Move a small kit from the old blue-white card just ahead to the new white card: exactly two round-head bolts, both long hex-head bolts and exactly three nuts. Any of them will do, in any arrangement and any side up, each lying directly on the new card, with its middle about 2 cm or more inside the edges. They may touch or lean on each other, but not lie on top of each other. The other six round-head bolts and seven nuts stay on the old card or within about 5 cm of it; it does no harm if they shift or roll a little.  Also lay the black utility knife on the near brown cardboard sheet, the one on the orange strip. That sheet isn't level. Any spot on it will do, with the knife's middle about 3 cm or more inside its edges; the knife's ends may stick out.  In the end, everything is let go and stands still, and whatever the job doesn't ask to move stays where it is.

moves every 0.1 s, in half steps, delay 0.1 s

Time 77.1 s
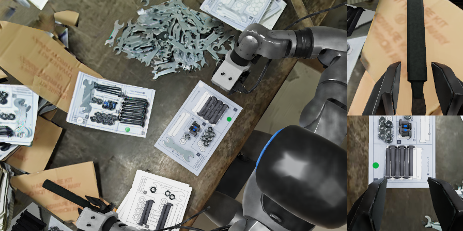C579 R528712308471586457418500557044e586671321 L434735236425547546549494587034e512704209

L503504500
L501504502
L501478502
L501454502
L519424488500500500510
L536414474500500497510
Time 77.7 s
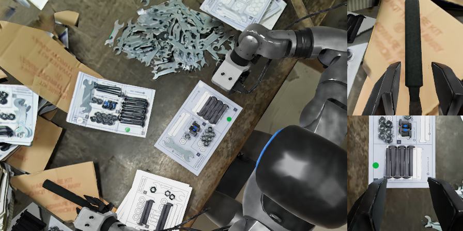C579 R528712308471586457418500557044e586671321 L435726235425547546550494587040e513704207

L531438481500500497506
L513468494
L504498499
L503504498
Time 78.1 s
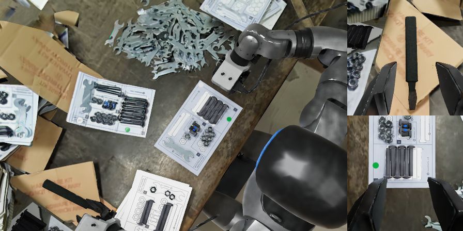C579 R528712308471586457418500557044e586671321 L438720234425547547550494586043e514703204

L502502499
L500502497
L502504496
L500504497
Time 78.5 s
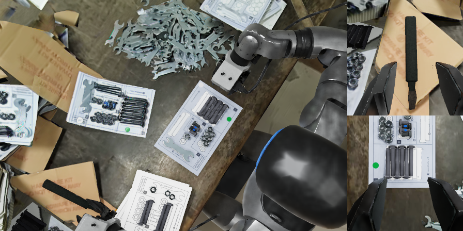C579 R528712308471586457418500557044e586671321 L438720233425547547550494586043e514703204

L500504497
L500504497
L500504497
L500504497
L500504497
L500504497
L500504497
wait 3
